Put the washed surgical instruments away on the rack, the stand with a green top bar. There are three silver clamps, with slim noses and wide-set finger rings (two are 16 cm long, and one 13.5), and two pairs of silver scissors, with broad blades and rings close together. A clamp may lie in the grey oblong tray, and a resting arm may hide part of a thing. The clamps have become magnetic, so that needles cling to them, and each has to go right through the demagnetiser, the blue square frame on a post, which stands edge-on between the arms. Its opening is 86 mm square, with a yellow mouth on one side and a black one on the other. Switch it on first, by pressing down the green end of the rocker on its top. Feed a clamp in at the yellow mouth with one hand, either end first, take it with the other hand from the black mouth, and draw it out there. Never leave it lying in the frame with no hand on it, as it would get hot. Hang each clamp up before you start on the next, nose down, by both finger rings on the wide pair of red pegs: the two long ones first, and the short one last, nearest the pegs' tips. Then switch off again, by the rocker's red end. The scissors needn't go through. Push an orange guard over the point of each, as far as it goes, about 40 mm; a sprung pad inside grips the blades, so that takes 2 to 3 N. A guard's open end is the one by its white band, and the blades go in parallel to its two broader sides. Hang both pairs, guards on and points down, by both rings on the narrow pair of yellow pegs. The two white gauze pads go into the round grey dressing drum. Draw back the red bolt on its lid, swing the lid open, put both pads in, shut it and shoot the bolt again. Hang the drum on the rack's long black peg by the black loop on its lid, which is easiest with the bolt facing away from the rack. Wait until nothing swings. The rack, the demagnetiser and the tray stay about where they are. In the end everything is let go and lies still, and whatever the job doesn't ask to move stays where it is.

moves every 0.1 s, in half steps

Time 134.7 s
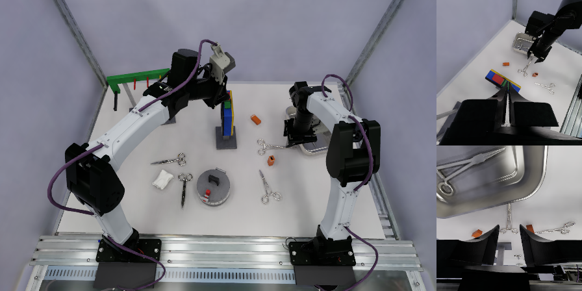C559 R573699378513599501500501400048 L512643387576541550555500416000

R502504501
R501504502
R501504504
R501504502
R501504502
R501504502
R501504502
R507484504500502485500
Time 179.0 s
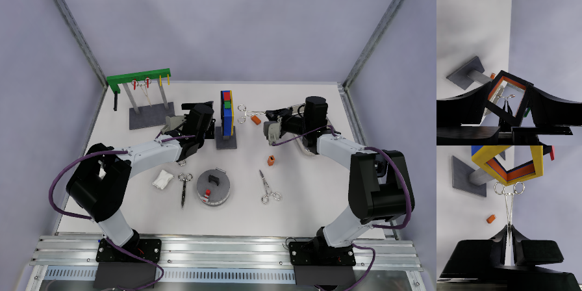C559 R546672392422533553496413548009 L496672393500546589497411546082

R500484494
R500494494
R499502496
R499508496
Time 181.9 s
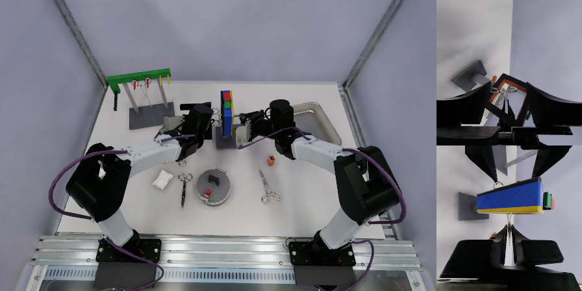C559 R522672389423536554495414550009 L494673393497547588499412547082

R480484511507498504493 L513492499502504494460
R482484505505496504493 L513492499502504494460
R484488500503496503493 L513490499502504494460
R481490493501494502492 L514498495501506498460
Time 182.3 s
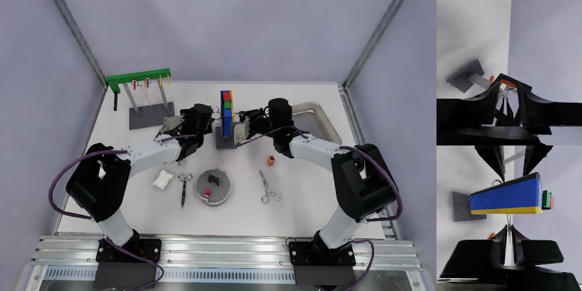C559 R521672392425535556496413550009 L494671394497546589496411545032

R484488491503492503493 L514502494498506501461
R483482493505492504493 L511510491495508503476
R479476492507490504493 L512514487493508504500
R479476492507490504493 L512514487493508504500
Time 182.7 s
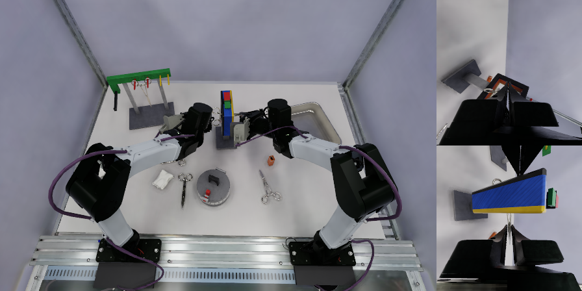C559 R522674392426536556496414551009 L494670394497544590494410544000

R481476493507490504493 L512514487493508504500
R481478493507490504493 L512514487495508505500
R481478493507490504493 L514512487495508505500
R481476493507490504493 L514512487495508505500
R481478493507490504493 L514512487495508505500
R483478493507490504493 L514512487495508505500
R481478493507490504493 L514512487495508505500
R481478493507490504493 L514512487495508505500
R481478493507490504493 L514512487495508505500
R481478493507490504493 L514512487495508505500
R481478493507490504493 L514512487495508505500
R483478493507490504493 L514512487495508505500
R481478493507490504493 L514512487495508505500
R483478493507490504493 L514512487495508505500
R481478493507490504493 L511512489495508505540
R481478493507490504493 L514512487495508505540
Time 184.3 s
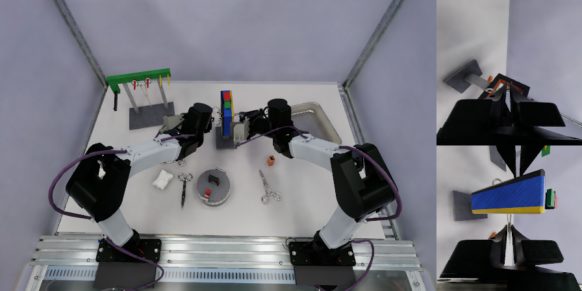C559 R522672392425535557497413549009 L494671394496545589495411545022

R482480491507490504493 L513510489495508503540
R486496484499490502493 L515504492498508501540
R485496486499490502493 L515504492498508501540
R487494486501492502492 L515504492498506499531
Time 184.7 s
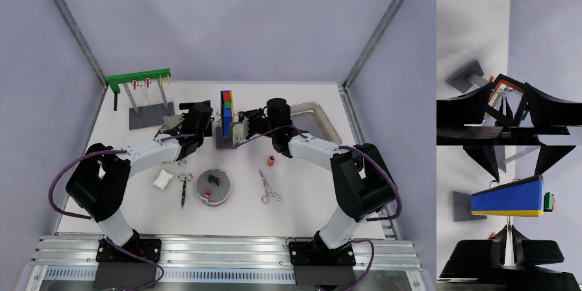C559 R521673392425536556495413550009 L494671394496546589498411545078

R489486493505492505492 L513506491496506499508
R489484493505494505492 L513506491497506497500
R491482495504494507492 L513506491497506497500
R491482495504494507492 L513506491497504497500
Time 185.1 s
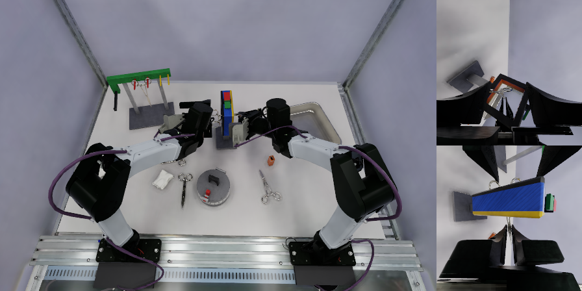C559 R521673391425537555494413550009 L494671394496545589499411545083

R491484495504494507492 L513506491497504495500
R491484495504494507492 L512504487497504495500
R491484495504494507492 L510502480495502496500
R491484495504494507492 L511498476497504497500
R493484496504494507492 L514496471497504495500
R495486496503496505492 L516498473497504495500
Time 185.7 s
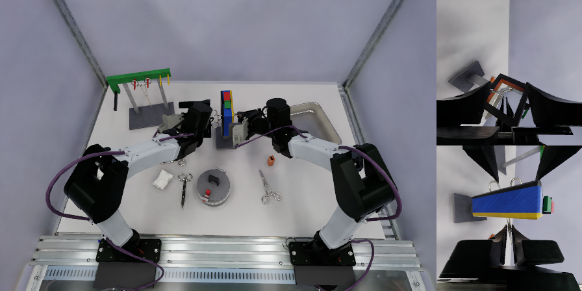C559 R520672391424535554495413549009 L493670393495546589500411546083

R497488497 L517502476498504493500
R499490498 L518504478498506493500
R501490498 L520504479498506493500
R501492498 L520504481498506493500
R500490500 L520504481498506493500
R501490498 L520504481498506493500
R501490498 L520504481498506491500
R501490498 L520504481498506491500
R501490498 L520504481498506491500
R500490500 L520504481498506491500
R500490500 L520504481498506491500
R501490498 L520504481498506491500
R501490498 L527510485497508489500
R501490498 L534518489498512485500
R500490500 L533526494495510486500
R500490500 L529534500495510488500
R501490498 L529534500495510488500
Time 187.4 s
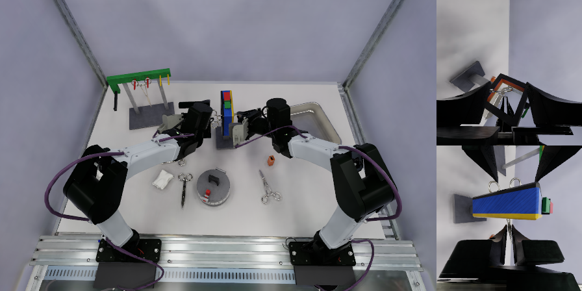C559 R519672391423535554495413549010 L493671393495546589500411546083

R501490498 L529532500495510488500
R501492498 L528526497495510486500
R501490498 L526520497495508486500
R501490498 L526520497497508487500
R501490498 L526518497497508487500
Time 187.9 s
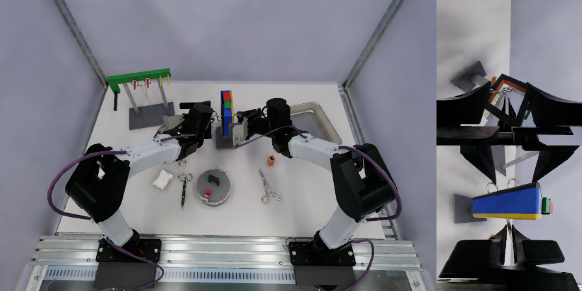C559 R519672391423535554495413549010 L494672393495547588501412547083

R501490498 L526518497497508487460
R500490500 L526518497497508487460
R501494498 L525516499498508485460
R507502498 L517512498499504487460
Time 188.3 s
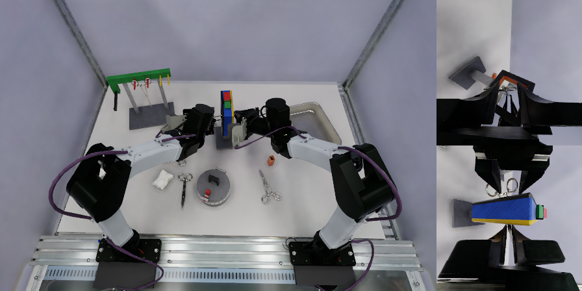C559 R517670390420531552495411546010 L497672392500547588501412547038

R519508505497508497491 L501516502498498493460
R519510505495508496491 L501516502498498491466
R519508505494508498491 L503514503498498491474
R519508505494508498491 L503514503498498491474
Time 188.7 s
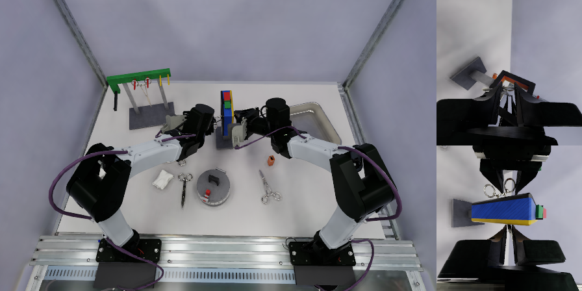C559 R517670390420531552495411546011 L497673392500548588501412547027

R519508505494508498491 L503514503498498491475
R519510505494508498491 L503514503498498491490
R519510505494508498491 L503514503498498491490
R519508505494508498491 L503514503498498491490
R519508505494508498491 L503514503498498491490
R519510505494508498491 L503514503498498491490
R519510505494508498491 L503514503498498491490
R519510505494508498491 L503514503498498491490
R519510505494508498491 L503514503498498491490
R519508505494508498491 L503516503498498491490
R519510505494508498491 L503514503498498491490
R519510505494508498491 L503514503498498491490
R519510505494508498491 L503514503498498491490
R519510505494508498491 L503516503498498491490
R519510505494508498491 L503514503498498491540
R519510505494508498491 L503514503498498491540
R519510505494508498491 L503514503498498491540
R523506508497510497490 L500522500497498495523
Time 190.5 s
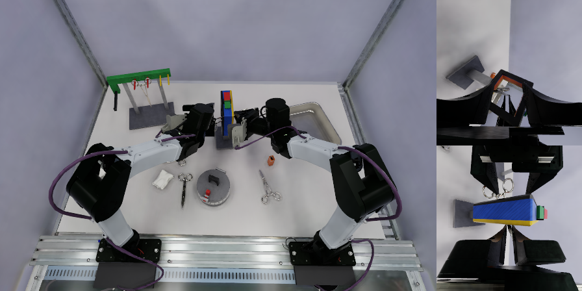C559 R517670390420532551494412547011 L497671393501546589499411546068

R522506510497510497491 L498524499495498496519
R522504510499510498490 L499524498495498496513
R520498512500510500491 L497528497492498498500
R522498512500510500491 L497530497492498498500
R520498512500510500491 L497530497492498498500
R520498512500510500491 L494526490492498498500
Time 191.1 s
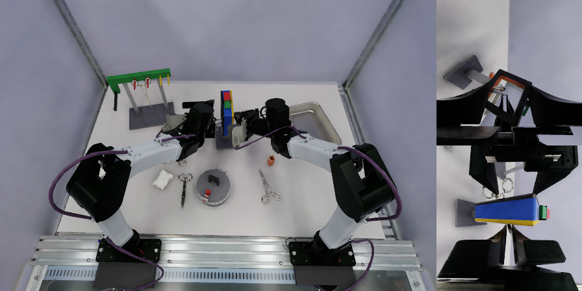C559 R517671389420533550494412548011 L497671393502545589498411545083

R520498512500510500491 L494526486492498500500
R518498511500510500491 L495520480494498500500
R518498511502508499491 L496518476494500500500
R516498509502508499491 L496518476493500502500
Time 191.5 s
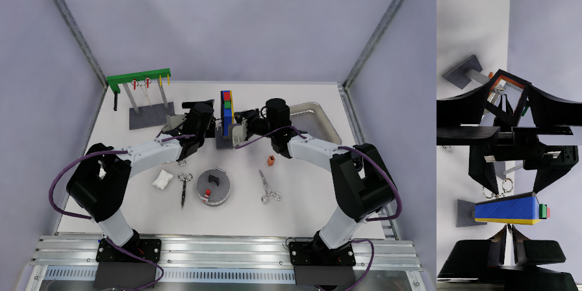C559 R517671389420533551495413549011 L497671393502545589496411545083

R516498509503508497490 L496518476493500502500
R514498508503508497490 L494518476493502502500
R512498509503506497491 L494518476493502504500
R512498509503506497490 L494518478495502505500
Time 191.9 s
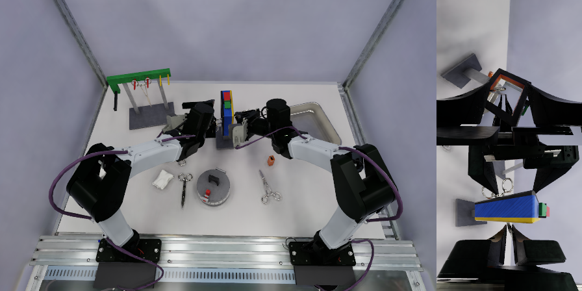C559 R518671389421533551495413548011 L498670393502545589495411545083

R510500509501506498491 L492520477495502505500
R508500508 L491520479494500507500
R505498505 L487522486494498507500
R503498503 L485522494493498509500
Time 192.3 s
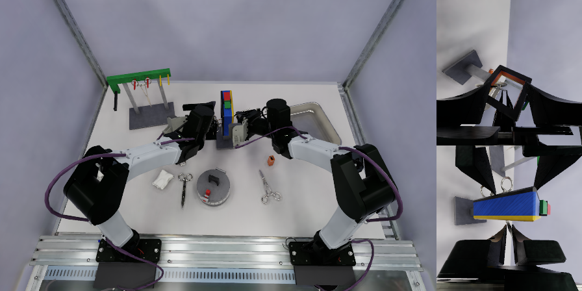C559 R519671390422533553496413549011 L499670391505545589494411545083

L485522496493496509500
R499496502 L485522496493496509500
L484520498493496509500
R498496501 L484520498493496509500
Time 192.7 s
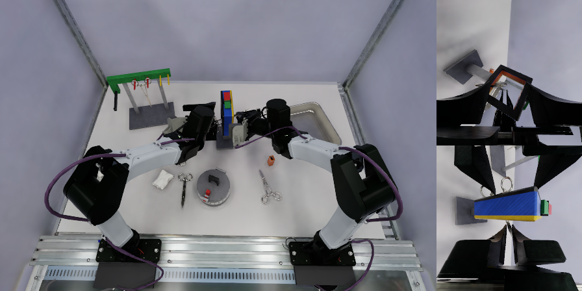C559 R519672390422534553495413549011 L499670390505546589494411546083

R499494502 L486518498493496509500
R499494502 L485516500496496507500
R499494504 L485514500496496507500
R497492503 L487512503498496506500
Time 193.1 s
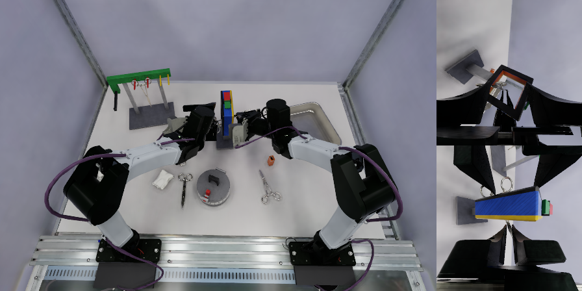C559 R519672390422535553495413550011 L499671390505546589495412546083

R497492503 L487512503498496506500
R497492503 L487510503498496506500
R499492504 L487510503498496506500
R499490504 L489510501498498506500
R499492504 L489510501
R497492503 L491508502
R497492503 L491508502
R499492504 L491508502
R499492504 L493508502
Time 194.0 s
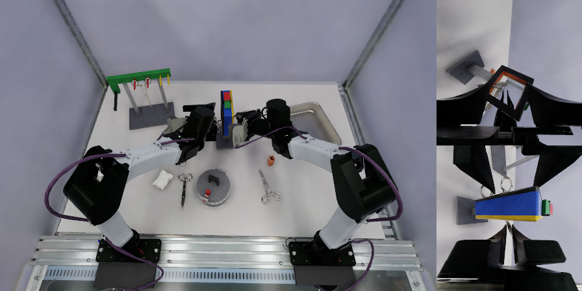C559 R519672390422535553495413550011 L499671390504546588495412547083

R499492504 L494508500
R497492503 L496508499
R499492504 L496508499
R499492504 L498506499
R499492504 L498506499
R499492504 L498504499
R499492504 L498504499
R499492504 L500504500
R499492504 L501504498
R499492504 L501504498
R499494504 L498504499
R499494504 L498504499
R501494504 L498504499
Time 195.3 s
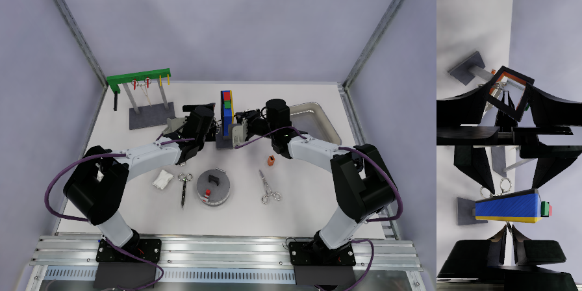C559 R518672390422534552495413549011 L498671390504547588496412547083

R501496502 L498504499
R501496502 L498504499
R501496502 L498504499
R501498502 L501504498
R501498502 L495508503497498503500
L490512508496496505500
L488514513496496505500
L491516516496496505500
L491516516496496505500
R501496502 L494510513496498505500
L505490512
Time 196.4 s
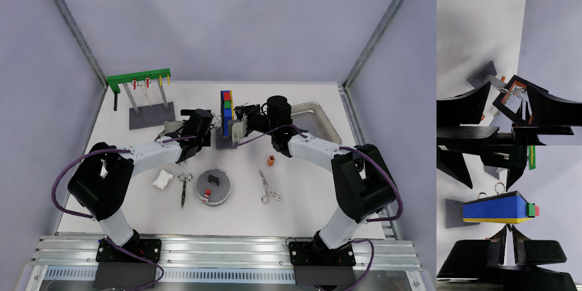C559 R517664393421526556499409541006 L493683389496557582506418557084

R504536485489498495490 L521446520516500486500
R510578472474498489500 L530416535528498474500
R511606468465498484500 L535400545533496470500
R511610468463498484500 L537396545536496468460
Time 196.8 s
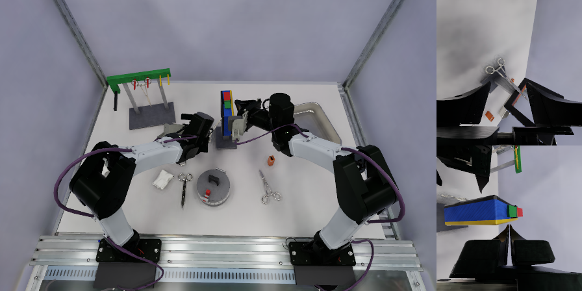C559 R517659393420520557502406535000 L491687386494561579511422562079

R510600472465498484500 L537398545534496468460
R506582477471498486500 L535400545533496470460
R505566483474498489500 L533408540530498473460
R504554485480498490500 L525426532527498478460
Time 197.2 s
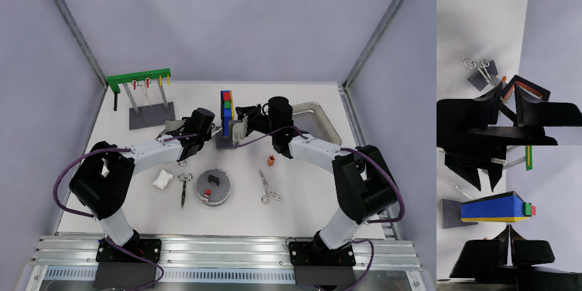C559 R518665391421527555498409542000 L494680390497556583504417556014

R503544488484498491500 L515446521519500484474
R502534492487498494500 L509464513513500489500
R500524494493498496500 L506478510510500494500
R499512498 L503490505505500497500
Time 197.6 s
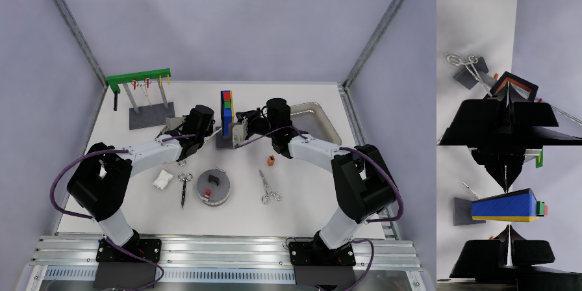C559 R518670390422533553496412548000 L496674392500550587498413550000

hold
R499494502 L498504499
R499494502 L498506499
R499494502 L499506498
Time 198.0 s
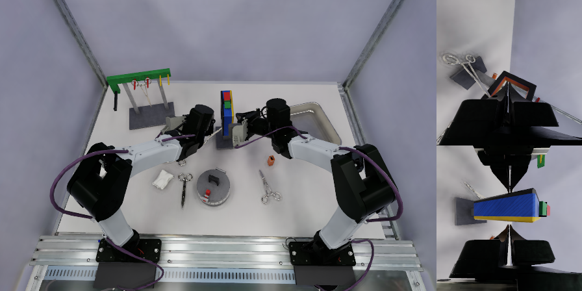C559 R518671390422534552495413548000 L496674392501549587498413549000

R499494502 L499508498
R499494502 L498506499
R499494502 L498506499
R499494502 L499506498
R499494502 L499506498
R499494502 L499506498
R499496502 L499506498
R499496502 L498506499
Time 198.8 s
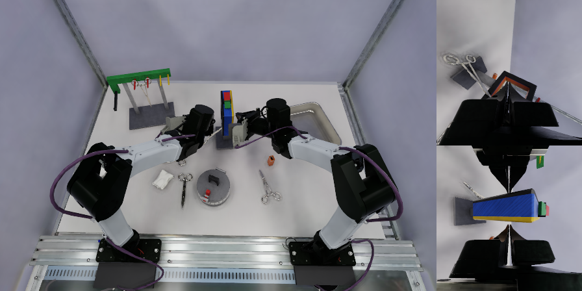C559 R518670390422533553495412548000 L496674392501549587498413549000

L498506499
L498504499
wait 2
R521492493500502500524 L496486505513508512514
R542486489498502501524 L495468511525516523507
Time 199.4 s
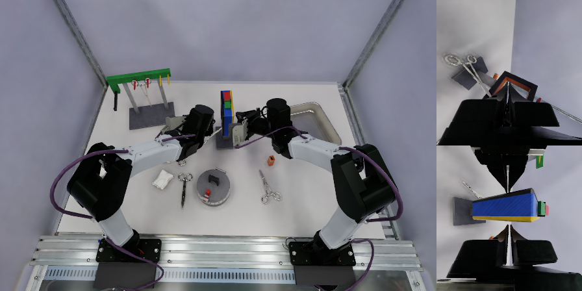C559 R519671390422533553495412548013 L496674392501548588501412548006

R546474461480512521522 L476468506535524545508
R540450436466522542500 L454474500544528560500
R520440410453528558500 L441492488543530572500
R510438403447532564500 L436496491543528576500
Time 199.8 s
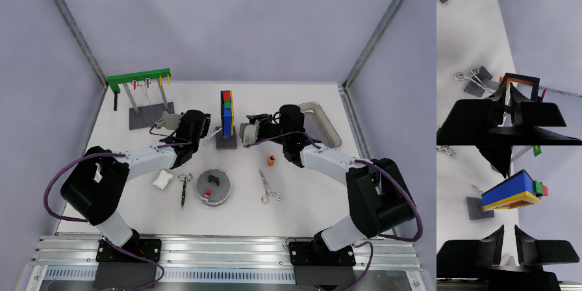C559 R527670384423532556509419558024 L493673391503537593526410535007

R504448404445534566500 L447498490543530578507
R500462402443534565500 L458500486543532578507
R504472404441536565500 L467502483543534578510
R507474407439538564500 L472500482545534579506
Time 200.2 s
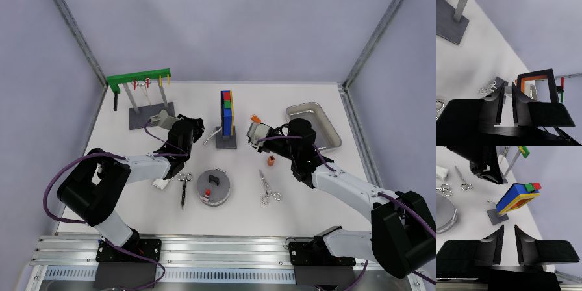C559 R528664367423523560541446574024 L485678388506522597565425513016

R509472407441538563500 L480502482542534580509
R509476407442538561500 L486510482542534580505
R503476412450528553500 L495522482537534583508
R499476419458522547500 L497534481535534584505
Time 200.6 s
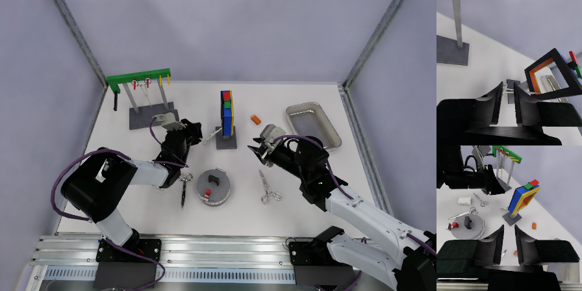C559 R529657352425515565561476576024 L482680386514510598589454492025

R486484455470514533500 L502536478535534584509
R474494480479508523500 L508534477535534584505
R474512505483506510500 L517536478533534584500
R476514512486506505500 L522536479533536584500
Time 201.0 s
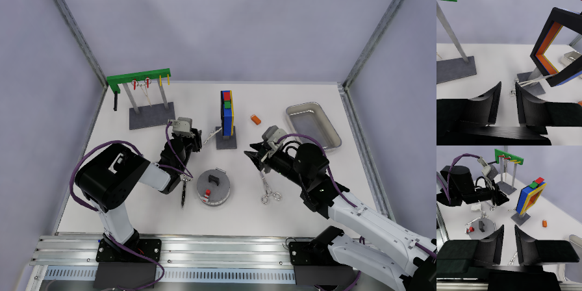C559 R526658348425515565564490576024 L482686385525506597597494476032

R484502512493506504500 L534538476529536583500
R490480508500506506500 L541544472527538582500
R494470507504504507500 L552540469524536571500
R492468506506504508500 L558534470523534560500
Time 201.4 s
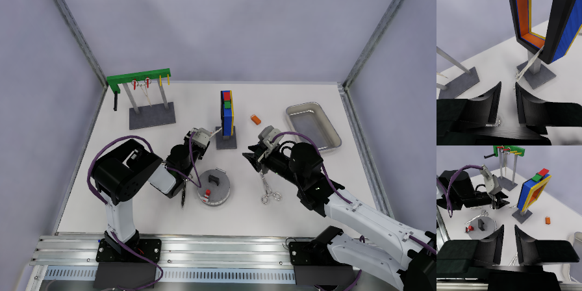C559 R525661349426519565564492576024 L488693382537509592587532462032

R492468506506504508500 L552524483519526543500
R492468506504504507500 L546516498517522528500
R495472505504502507500 L534510513515514512500
R496478505503502505500 L526508520511510505500
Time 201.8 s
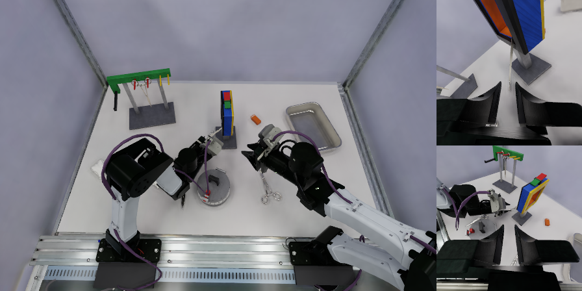C559 R524658349426516566565492575024 L493698381543512589576548457032

R499488504 L518504511508506500500
R500496500 L513496506507506498500
L510492501505506495500
L510492501505506495500
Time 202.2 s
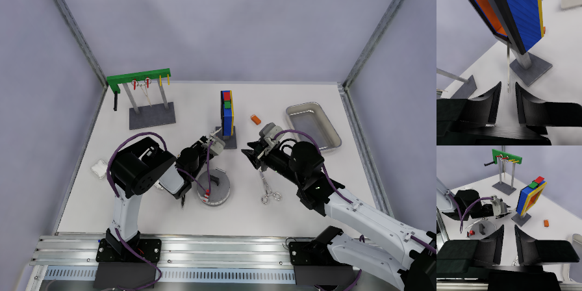C559 R524657350427514566566493575024 L494699382543512589575549457032

L510492501506506493500
L510492501506506493500
L508492500505504495500
L506494500
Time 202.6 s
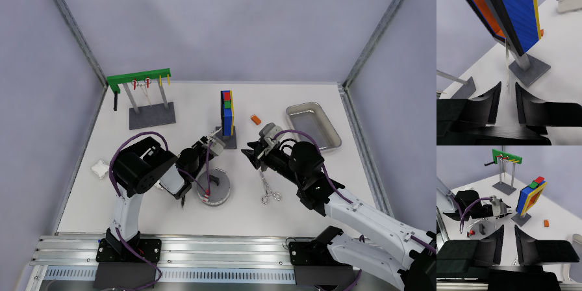C559 R524657350427514566566493575024 L495698382545510589575549456032

L502494501
hold
hold
L498504499
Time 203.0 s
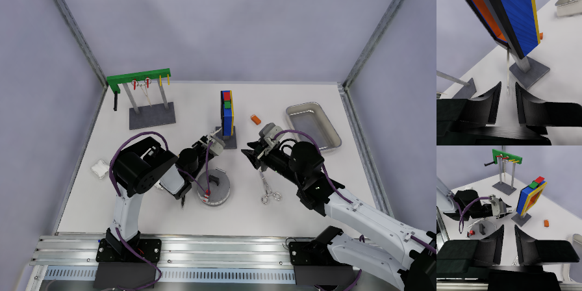C559 R524657350427514566566493575024 L495697382546508589576549456032

L498506499
L498504499
L498504499
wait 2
L504510509495500503489
L507518519493500504489
L511518528495500503491
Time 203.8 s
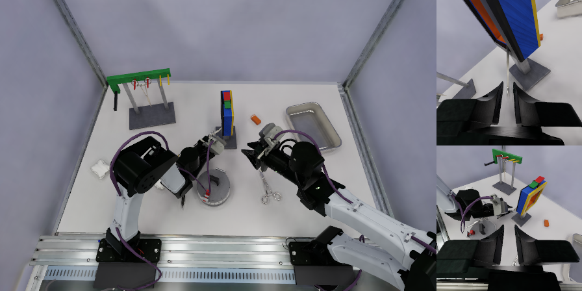C559 R524657350427515566566493575024 L496697383546508589576549456022

L512520530495500503500
L509518527
L507510527498500501500
L501506519
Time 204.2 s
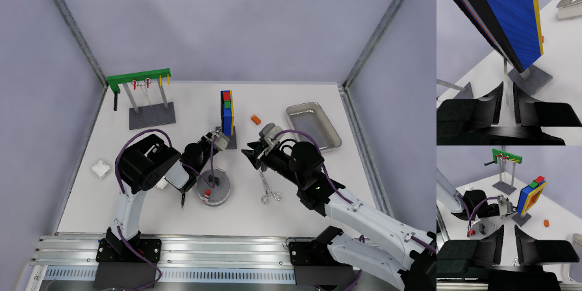C559 R524657350427515566566493575024 L500697388546507588576548456021

L497508510
L495512503
L496510501
L493510502
L493510502
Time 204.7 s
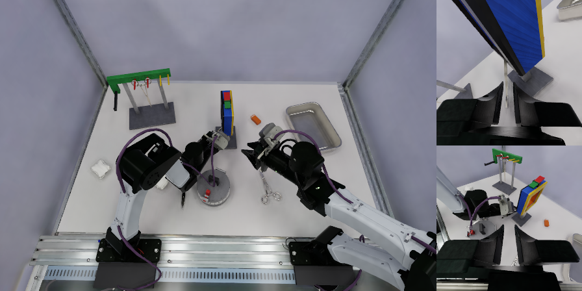C559 R524657350427515566566493575024 L500698389546507588576548456021

L495510503495498503480
L496508501498498501480
L500506500498500501487
L501504496
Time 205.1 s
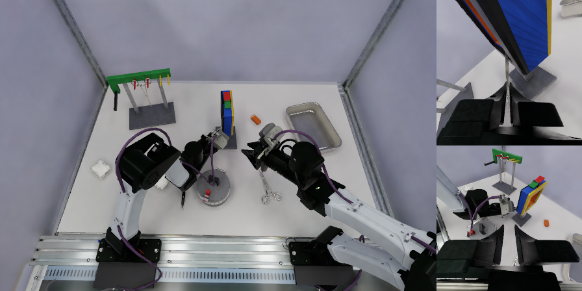C559 R524657350427515566566493575024 L499698389546508589576549457004

L503504497
L503504497
L501504496
L501504498
L501504498
L501504498
L501504498
L501504498
L501504498
L501504498
L501504498
L501504498
L501504498
L499504498
L498504499
L494500498496502501497
L490496497493506502497
L476486498493506502497
L459476499493502502497
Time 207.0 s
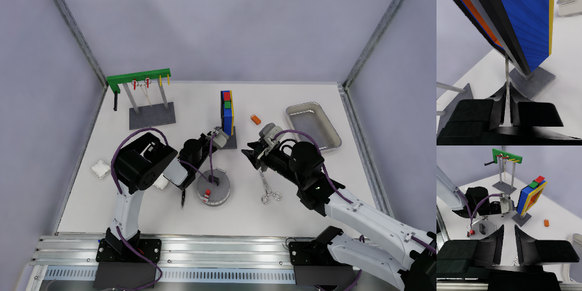C559 R524657350427515566566493575024 L498698389548512587574548452004

L451462474492500498497
L454446448491500493497
L462434413489504489497
L469424394487506486497
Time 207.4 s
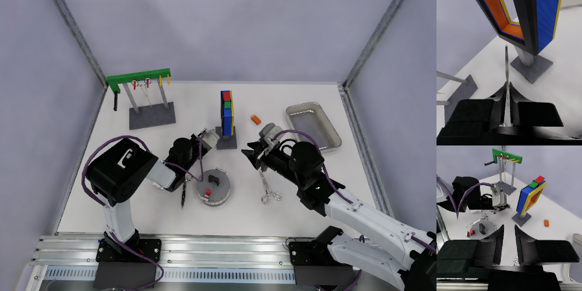C559 R524657350427515566566493575024 L490695381549522585573542447004

L482404385492510477497
L495392381493512471497
L533380389497518460497
L562374397499522450497
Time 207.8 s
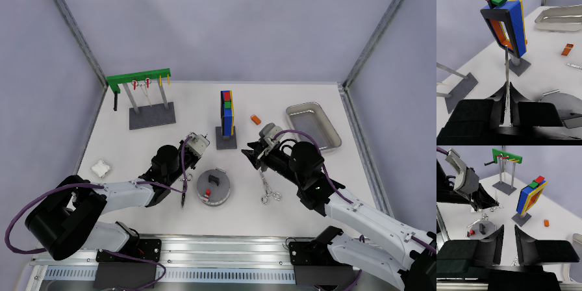C559 R524657350427515566566493575024 L491677363558517580574529440004

L603400420500530448497
L626432441499534450497
L624476480496526462497
L617482511501518467497
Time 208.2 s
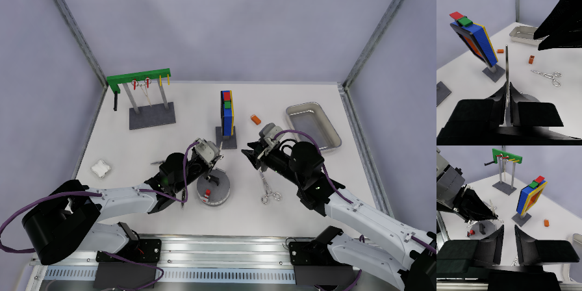C559 R524657350427515566566493575024 L507677352572517567566512426004

L593464532509510467497
L575450537515504469497
L554450529516502473497
L544456522514502479497
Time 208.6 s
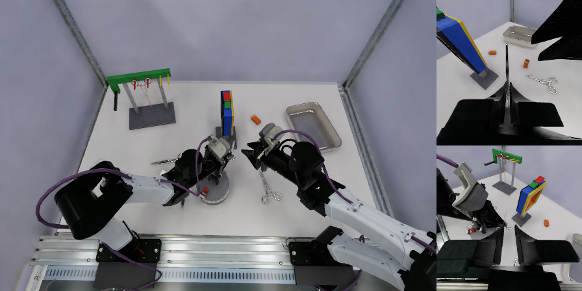C559 R524657350427515566566493575024 L516681355575516564564505424004

L533448517518500480497
L527440516520500481497
L523436515520498479497
L520434516522498479497
